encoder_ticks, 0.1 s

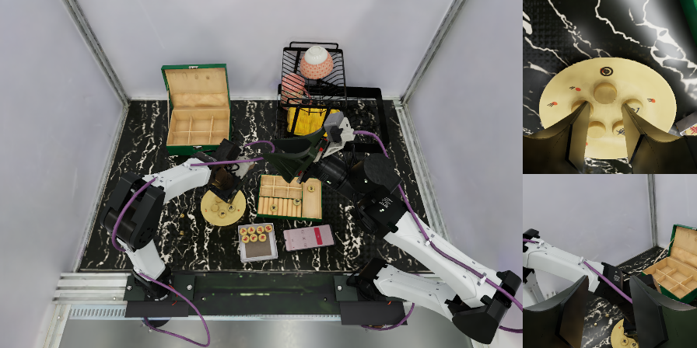R joints 46 54 54 16 -14 17, 204 -24 427, 48 83 27, 87 -43 -22, 45. L joints -32 101 63 -34 4 8, 288 123 31, 23 -20 -95, -65 -76 1, 35. Camera -163 -6 950, 51 1 -86, 0 -100 -1
2567,2660,2667,2228,1892,2247,45,1681,3200,2767,1658,2088,2135,35

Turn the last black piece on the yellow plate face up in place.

2567,2660,2667,2228,1892,2247,45,1678,3216,2761,1699,2083,2128,34
